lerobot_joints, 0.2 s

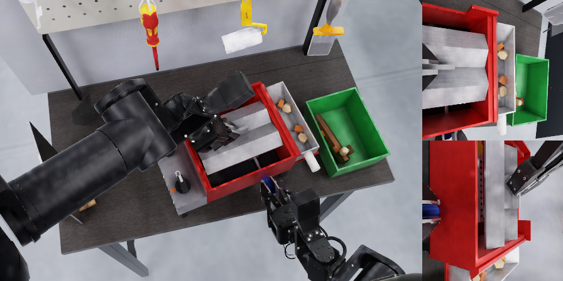R joints 21 -24 30 -98 -19 1 -23, 368 -141 77, 90 13 -42, 15 -99 0, 17. L joints -62 17 -89 -75 43 36 -25, 476 -81 154, 9 -57 -82, -99 -15 -1, 6. Camera 142 44 953, 38 -10 -92, -25 -97 0
{"right_j1.pos": 21.0, "right_j2.pos": -23.9, "right_j3.pos": 30.0, "right_j4.pos": -98.3, "right_j5.pos": -19.4, "right_j6.pos": 0.9, "right_j7.pos": -23.0, "right_grip.pos": 16, "left_j1.pos": -61.8, "left_j2.pos": 16.6, "left_j3.pos": -88.9, "left_j4.pos": -75.0, "left_j5.pos": 42.8, "left_j6.pos": 36.5, "left_j7.pos": -25.3, "left_grip.pos": 6}

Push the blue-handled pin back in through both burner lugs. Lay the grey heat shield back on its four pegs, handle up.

{"right_j1.pos": 20.9, "right_j2.pos": -24.0, "right_j3.pos": 29.9, "right_j4.pos": -98.6, "right_j5.pos": -19.5, "right_j6.pos": 1.1, "right_j7.pos": -23.1, "right_grip.pos": 34, "left_j1.pos": -60.6, "left_j2.pos": 15.7, "left_j3.pos": -89.6, "left_j4.pos": -72.4, "left_j5.pos": 41.9, "left_j6.pos": 34.7, "left_j7.pos": -25.7, "left_grip.pos": 0}
